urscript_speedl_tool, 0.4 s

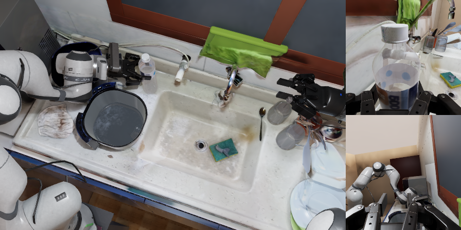R 298 709 363, -97 -14 22, 20 13 97, 40. L -99 1045 616, 95 30 8, 9 -1 -100, 65. Camera 1193, 0 93 37, 100 0 0

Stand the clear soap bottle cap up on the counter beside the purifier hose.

speedl(in_tool([0.000, 0.000, 0.000, 0.00, 0.00, 0.00]), a=5) # right
rq_move(140) # right
speedl(in_tool([0.000, 0.000, 0.000, 0.00, 0.00, 0.00]), a=5) # left
rq_move(167) # left
